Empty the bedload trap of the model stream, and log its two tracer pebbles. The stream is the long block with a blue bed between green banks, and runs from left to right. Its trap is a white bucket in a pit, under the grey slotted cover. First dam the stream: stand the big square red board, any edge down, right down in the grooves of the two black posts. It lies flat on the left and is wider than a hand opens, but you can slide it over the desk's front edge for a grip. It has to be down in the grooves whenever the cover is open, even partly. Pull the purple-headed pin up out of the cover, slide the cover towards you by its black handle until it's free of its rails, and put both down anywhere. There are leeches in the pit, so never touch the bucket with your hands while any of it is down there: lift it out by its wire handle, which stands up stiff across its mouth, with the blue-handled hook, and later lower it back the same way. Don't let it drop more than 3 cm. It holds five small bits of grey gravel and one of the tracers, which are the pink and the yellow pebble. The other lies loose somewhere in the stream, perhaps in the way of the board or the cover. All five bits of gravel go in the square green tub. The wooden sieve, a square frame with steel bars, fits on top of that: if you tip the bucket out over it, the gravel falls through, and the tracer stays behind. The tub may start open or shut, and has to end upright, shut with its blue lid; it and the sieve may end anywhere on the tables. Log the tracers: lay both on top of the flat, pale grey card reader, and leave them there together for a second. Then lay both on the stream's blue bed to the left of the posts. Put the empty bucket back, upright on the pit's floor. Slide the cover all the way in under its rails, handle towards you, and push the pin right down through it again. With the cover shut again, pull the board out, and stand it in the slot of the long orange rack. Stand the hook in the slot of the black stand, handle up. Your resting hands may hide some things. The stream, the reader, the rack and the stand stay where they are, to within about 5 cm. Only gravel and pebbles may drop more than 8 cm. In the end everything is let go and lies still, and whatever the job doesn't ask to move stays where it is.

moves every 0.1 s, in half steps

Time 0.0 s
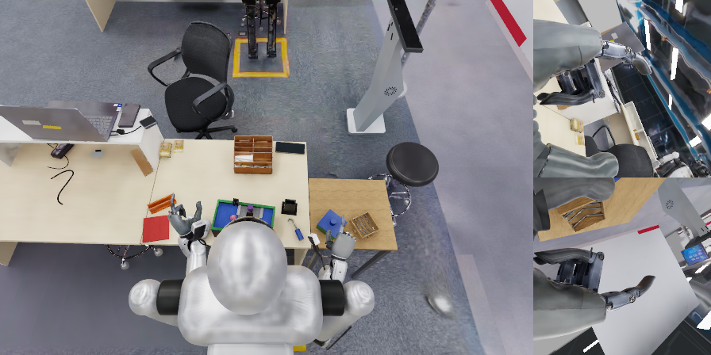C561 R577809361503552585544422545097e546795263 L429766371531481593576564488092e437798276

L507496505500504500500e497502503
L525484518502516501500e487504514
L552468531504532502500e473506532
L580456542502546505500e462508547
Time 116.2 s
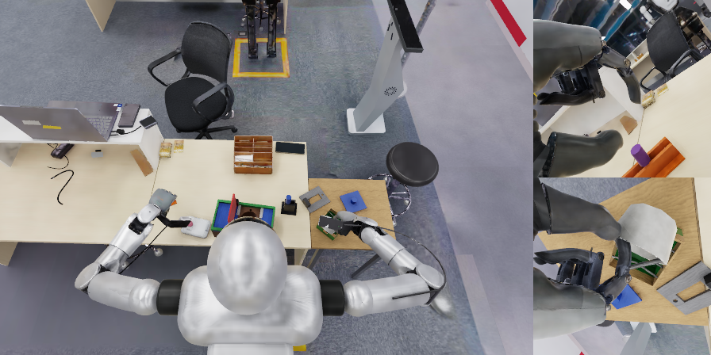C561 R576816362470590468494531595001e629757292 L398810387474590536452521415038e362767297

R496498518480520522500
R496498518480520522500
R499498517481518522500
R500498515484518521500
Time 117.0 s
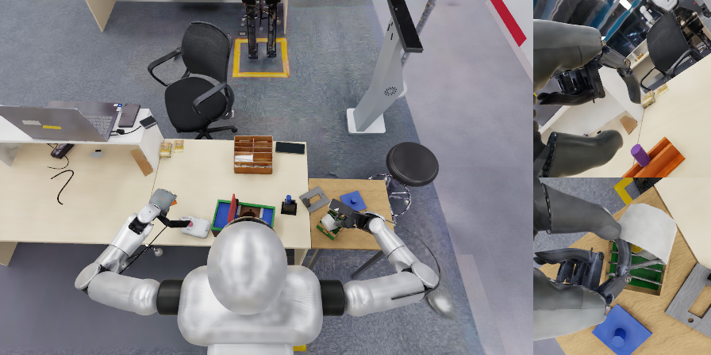C561 R577817367437567461504554584001e627761294 L398810387474590536452521415038e362767297

R503498512489516521500e500496509
R504498511488516523500e500496509
R507492514491518520500
R506494511494520519500
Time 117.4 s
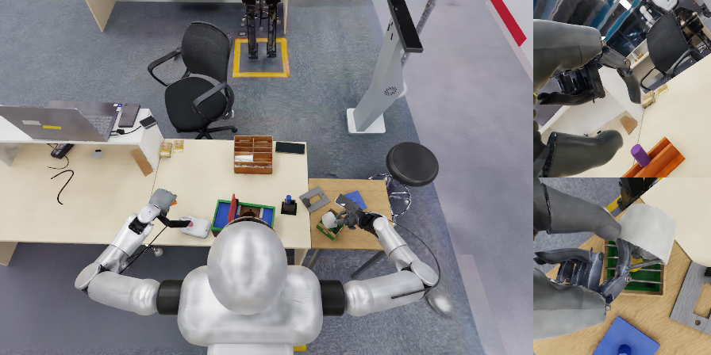C561 R579816369421551466506562578001e627761295 L398810387474590536452521415038e362767297

R505498504493520521500
R505498502495520522500
R505498504495522522500
R507500503493522521500
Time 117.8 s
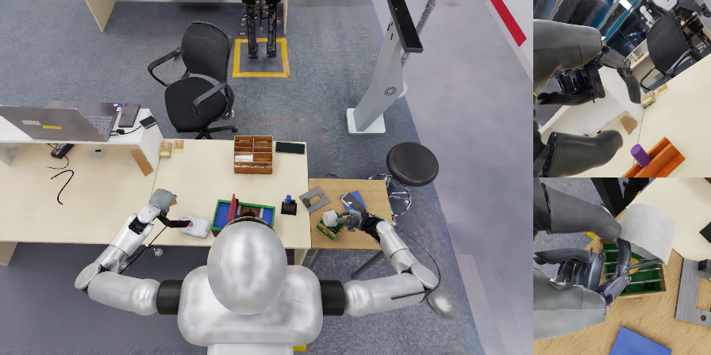C561 R580815370410536477508566574001e627762293 L398810387474590536452521415038e362767297

R508500501495520522500
R506498501497520523500
R504496500497520523500
R505496498497520521500
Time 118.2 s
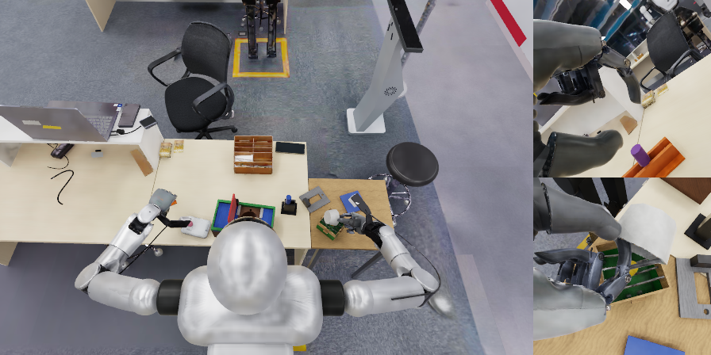C561 R582815371403521491509570571001e627763290 L398810387474590536452521415038e362767297

R505496498499522522500
R505496498499522522500
R506494496498518523500
R506490496500514526500
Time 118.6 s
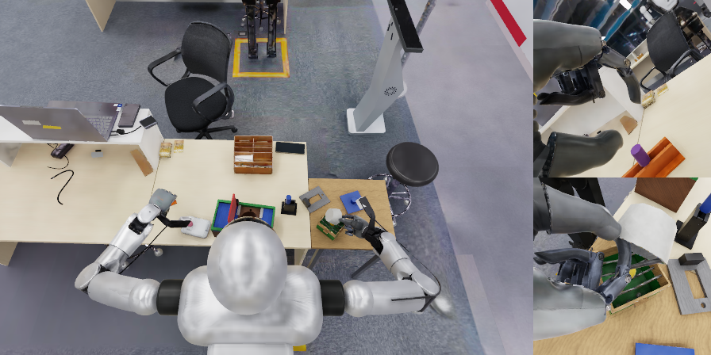C561 R583813371400505506507572570001e627764286 L398810387474590536452521415038e362767297

R509488495501514527500
R509486495503514528500
R503494497502508516500
Re493512490
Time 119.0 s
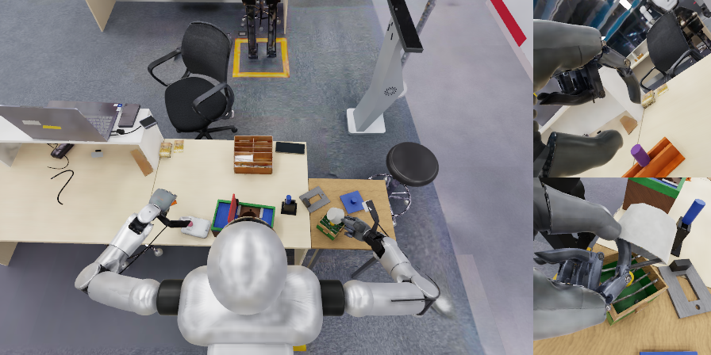C561 R585811370401491513503571570001e626765284 L398810387474590536452521415038e362767297

Re494510493
R497500497
hold
hold
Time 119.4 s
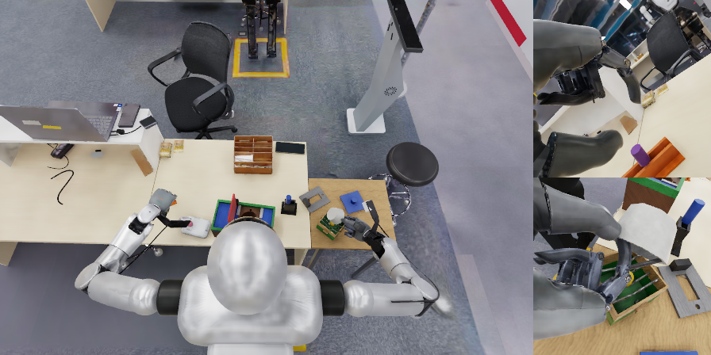C561 R585811370401491513503572570001e626766283 L398810387474590536452521415038e362767297

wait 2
R499500502503500499500e499502502
R496502500504498495500e499502502
R492506499507494488500e498504504
R488508501510492482500e498504504
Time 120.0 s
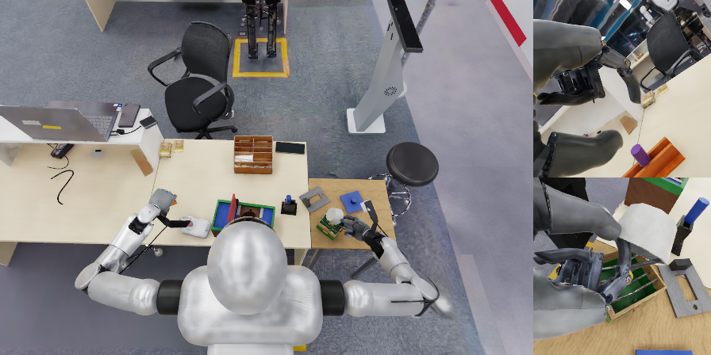C561 R584812370401496510505568573001e625767284 L398810387474590536452521415038e362767297

R484508502514490478500e498504505
R482506501520488474500e498504505
R479506502523488473500e496504505
R478506501526486470500e495506507
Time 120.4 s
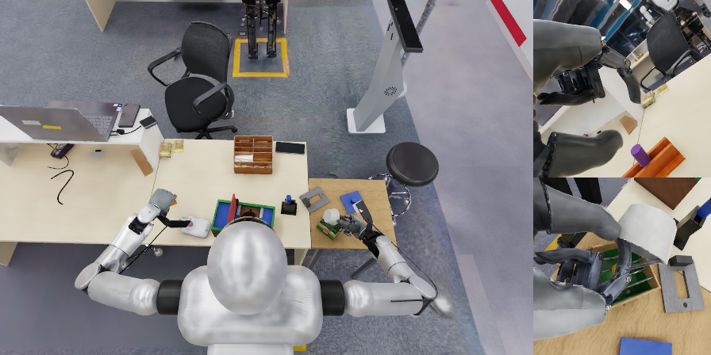C561 R580814370401516502510555583001e625767285 L398810387474590536452521415038e362767297

R473502501530482467500e495506507
R471500501532480468500e497506507
R469496502535480470500e496506509
R469494502537478470500e496506509
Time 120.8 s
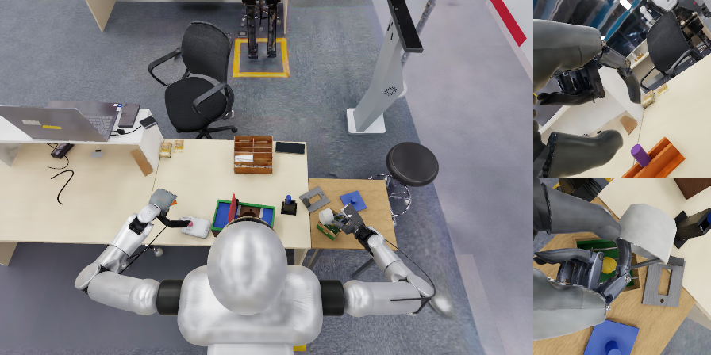C561 R574815369408540494508531595001e624768286 L398810387474590536452521415038e362767297

R468490499537476470500e496506509
R466490498539476471500e497504507
R465490496538476473500e497504507
R466488494535476476500e495504507
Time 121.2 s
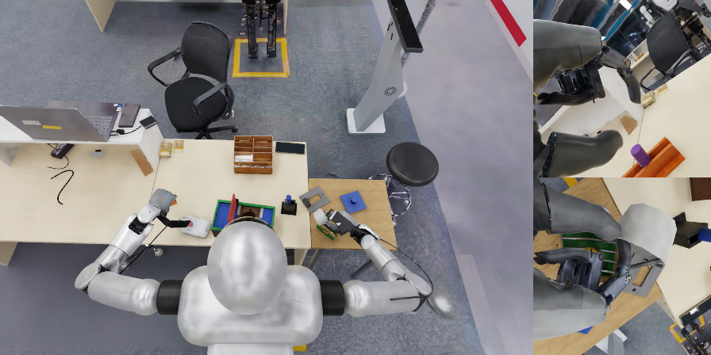C561 R568813368421560492494504600001e623769287 L398810387474590536452521415038e362767297

R466488492533478480500e495504507
R469492491530478482500e497504507
R473492492526480485500e497504507
R480492496523484488500e498502505
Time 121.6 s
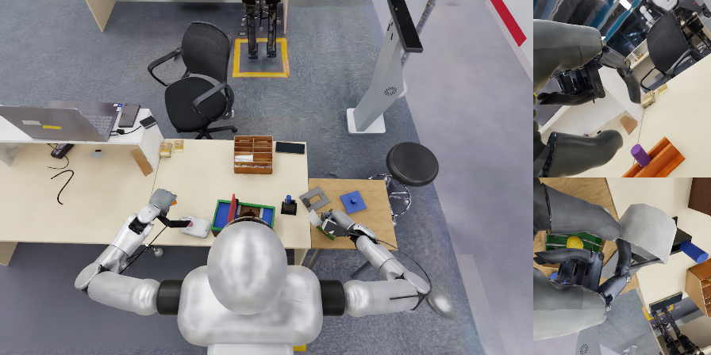C561 R562812366429571494479488597001e623770288 L398810387474590536452521415038e362767297

R485494495517488492500e498502504
R490496498509494495500e499502502
R494498499e500500500
R498498499
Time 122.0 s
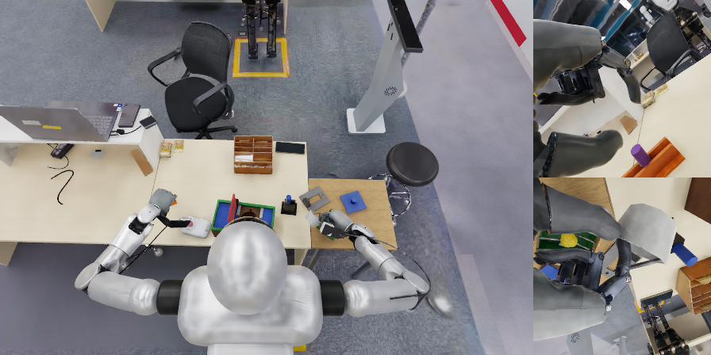C561 R560811365433574495474482595001e622770289 L398810387474590536452521415038e362767297

hold
hold
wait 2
R499504502503500499500e499502502
R499510502505498493500e497504501
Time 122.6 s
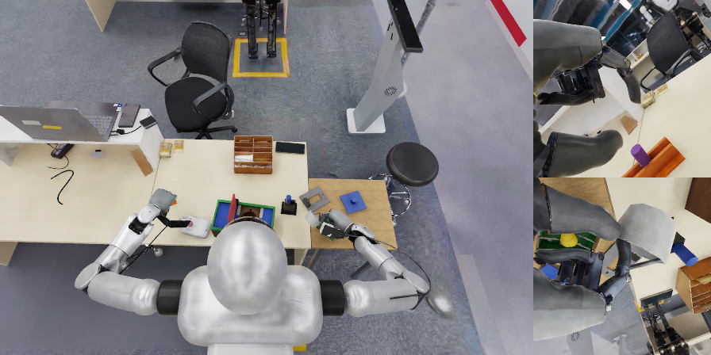C561 R560812365434575496473481594001e622770289 L398810387474590536452521415038e362767297

R497516503509496489500e495508502
R494522504513496486500e492510503
R490528502515494480500e489514504
R486532503519492478500e485516504
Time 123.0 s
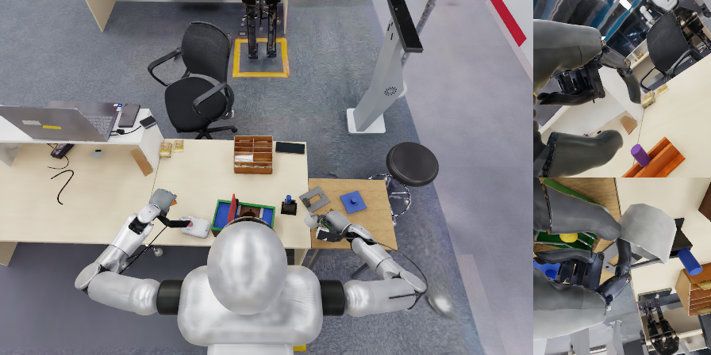C561 R559817366444583502466476591001e620772290 L398810387474590536452521415038e362767297

R483534504522492475500e484518506
R481538503525490474500e482520507
R479536502527486473500e479522508
R476536500529484473500e477522507
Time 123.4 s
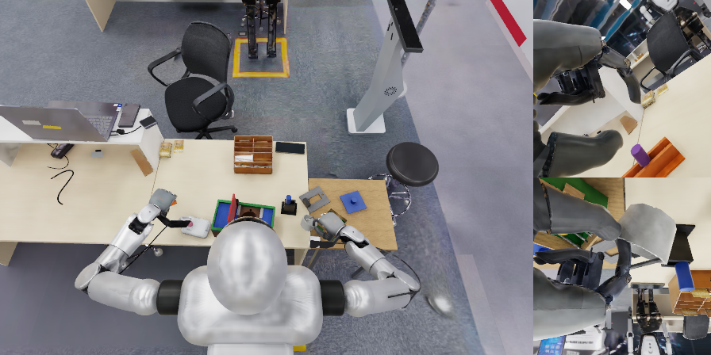C561 R556825366462591515452467581000e617776291 L398810387474590536452521415038e362767297

R471534501529484473500e476522509
R468532499529482473500e476520509
R464528497530480476500e476520509
R465526496529480478500e476520509
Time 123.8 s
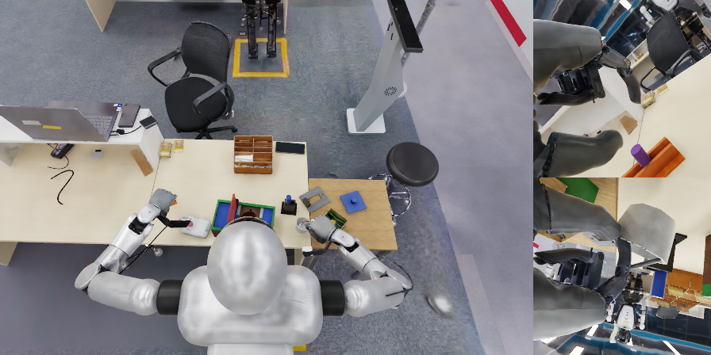C561 R550832365478592531434462565000e612780293 L398810387474590536452521415038e362767297

R464524493529480480500e476518509
R465522491526480481500e479516508
R466518492522480484500e479514508
R472514494519482486500e482512507
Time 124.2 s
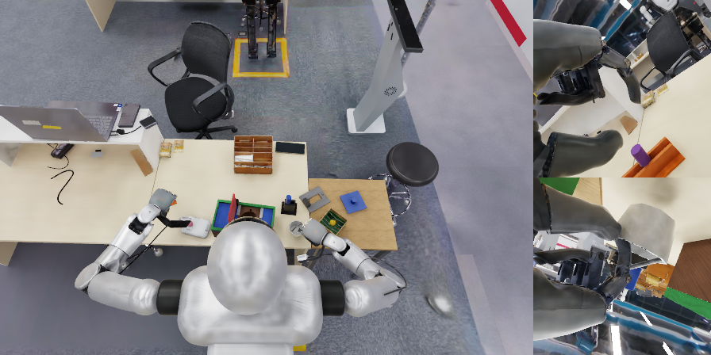C561 R543837363485588545420462547000e608783294 L398810387474590536452521415038e362767297

R476512494516486489500e486510507
R481508494511488494500e489506504
R488504497506494496500e492504503
R494502499e497502501
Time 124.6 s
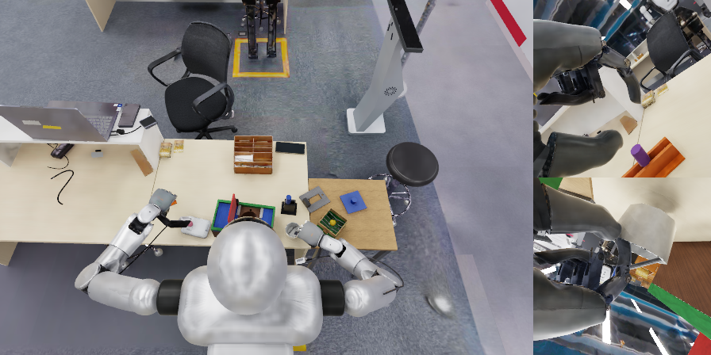C561 R540838361486586550416463539000e607784295 L398810387474590536452521415038e362767297

hold
hold
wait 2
R499506502
R499512502
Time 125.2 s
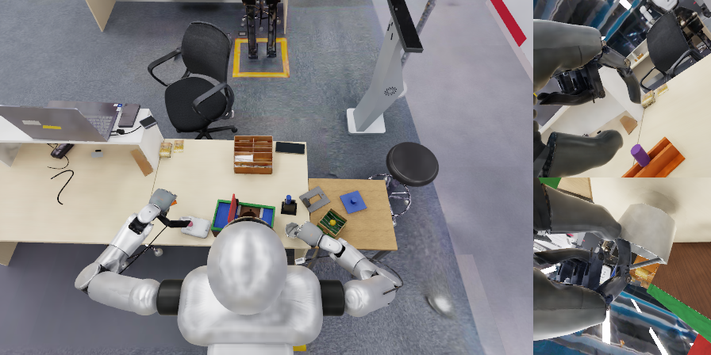C561 R540839362486585550416463539000e606785295 L398810387474590536452521415038e362767297

R500516500
R498516499499500502500
R498516499
R498516499
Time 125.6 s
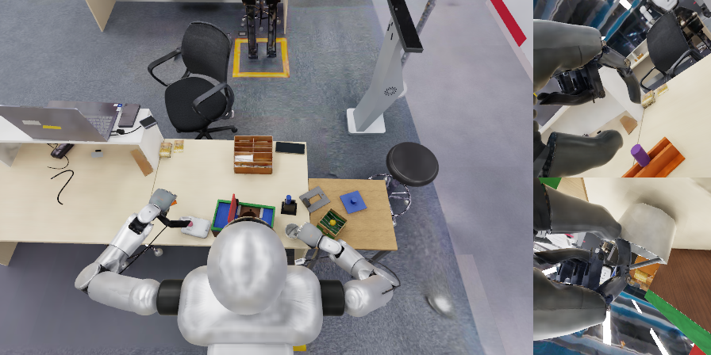C561 R540842362486586550416463540000e604786295 L398810387474590536452521415038e362767297

R498510499499498502522
R498504499497498501522e502496510
R500500500498500499512e505494509
R505500504
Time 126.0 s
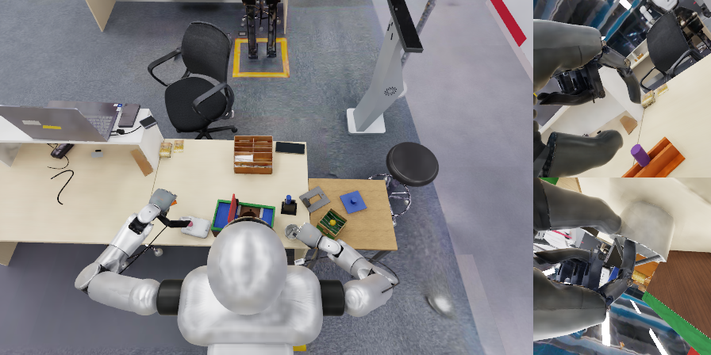C561 R540843361485586549416463540016e604786296 L398810387474590536452521415038e362767297

hold
hold
R503464499
R506430501
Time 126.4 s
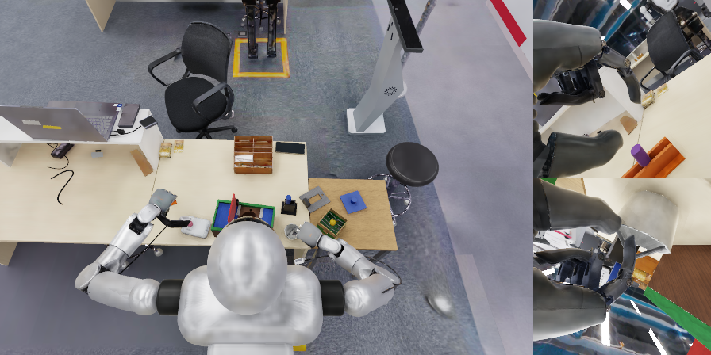C561 R539838362485586549416463539016e607784296 L398810387474590536452521415038e362767297

R527422508498504499511
R545428511497506497511
R553432514498506495515
R555432515498506495512
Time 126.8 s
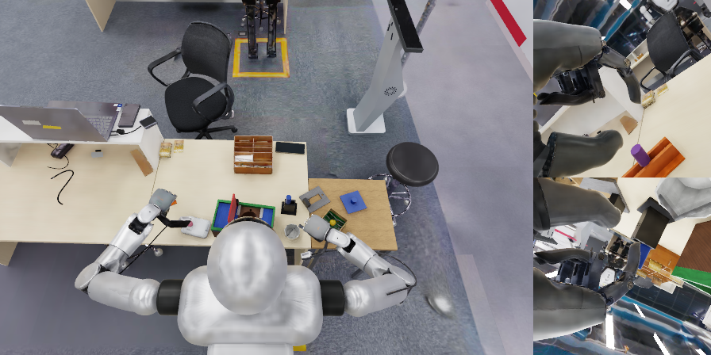C561 R547823364487587547417464544031e616776295 L398810387474590536452521415038e362767297

R535460509499504497506
R514488502
hold
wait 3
R541520520485510494500e503494503
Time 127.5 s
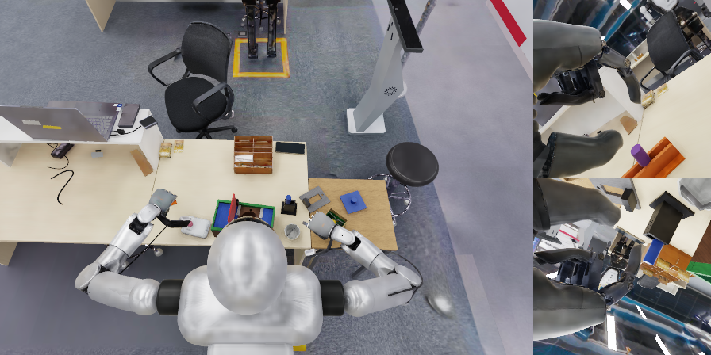C561 R551821365490588545418467546033e619772294 L398810387474590536452521415038e362767297

R631548555459536484500e509484510
R698550571445556487500e515476515
R665526548457546494500e513478510
R574504520483520499500e507488505
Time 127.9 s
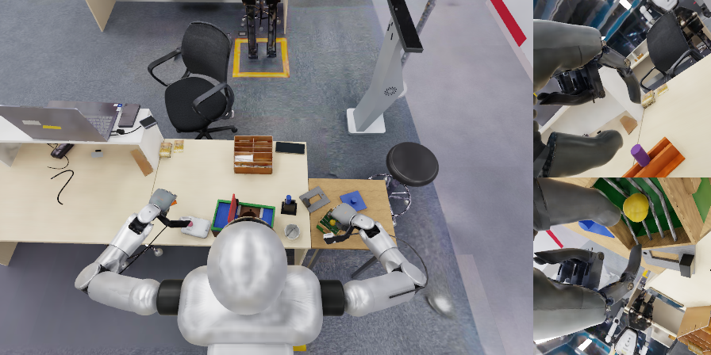C561 R580828375505598517434491574033e621769296 L398810387474590536452521415038e362767297

R515498506
hold
hold
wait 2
R498512499
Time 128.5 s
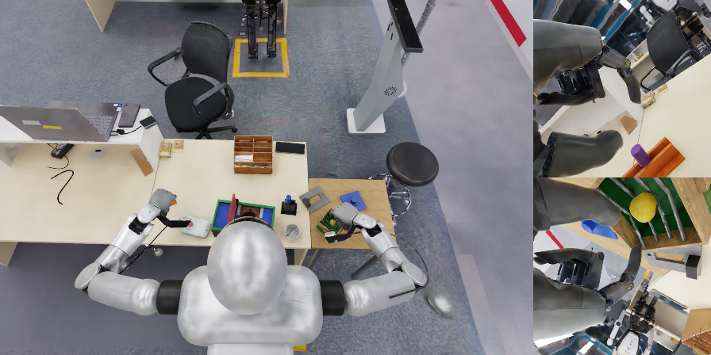C561 R582829375505599516435491576033e621769297 L398810387474590536452521415038e362767297

R498524499
R498528499
R498528499
R496528498
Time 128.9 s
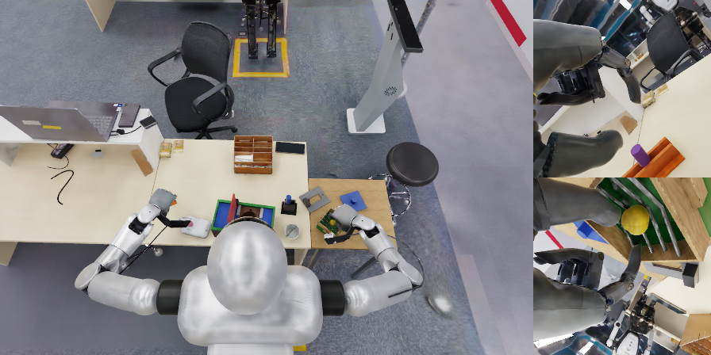C561 R582834375505599516435491576033e619771298 L398810387474590536452521415038e362767297

R496526498
R498516499498500499464e498498510
R500508496498500499464e503494508
R504500500501500498480
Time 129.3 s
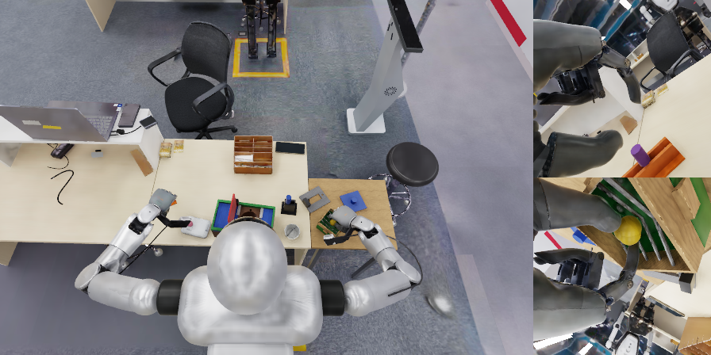C561 R582836375504599516435491576024e618772298 L398810387474590536452521415038e362767297

R500500500501500498481
R500500500500500500481
R485462500500502500490
R470424500501506503490
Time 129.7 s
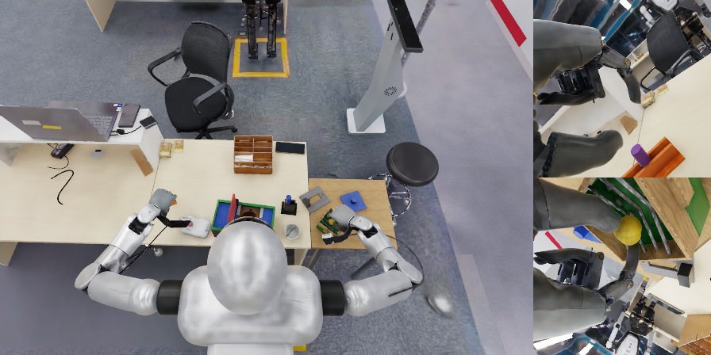C561 R579831375504599516436491576024e619771298 L398810387474590536452521415038e362767297

R445418502506510507490
R424434499506514507490
R407442498505514509490
R404440499506514511490
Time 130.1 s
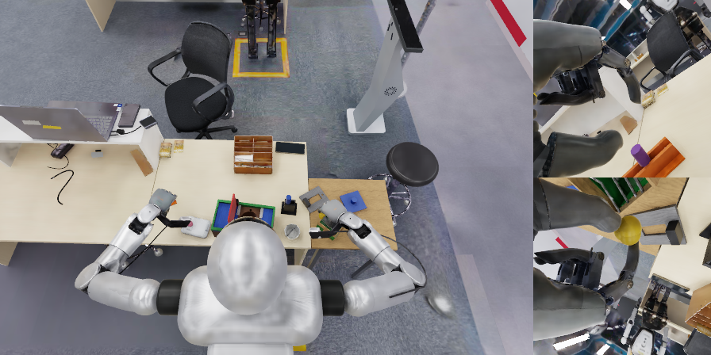C561 R566818376502598519444485582024e621770296 L398810387474590536452521415038e362767297

R403438501505514513490
R402438501506512511490
R401434502506512511490
R398432503507514514490
